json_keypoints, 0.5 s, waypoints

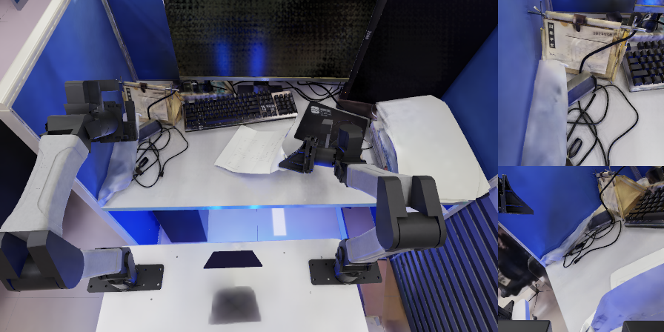R 280 -143 135, 31 94 -16, 72 -34 -60, 11. L 330 310 220, 73 1 -68, 2 -100 1, 74. Camera -191 -10 852, 55 -4 -84, -3 -100 2
{"right": {"points": [243.2, -255.0, 154.5, 268.8, -137.2, 144.6, 291.4, -147.8, 125.8]}, "left": {"points": [242.6, 309.1, 301.6, 331.4, 263.1, 220.3, 329.2, 357.1, 219.1]}}

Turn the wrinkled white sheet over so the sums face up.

{"right": {"points": [245.6, -278.3, 101.2, 271.2, -160.6, 98.2, 287.0, -166.1, 87.2]}, "left": {"points": [242.7, 309.1, 301.6, 331.4, 263.1, 220.2, 329.1, 357.1, 219.0]}}
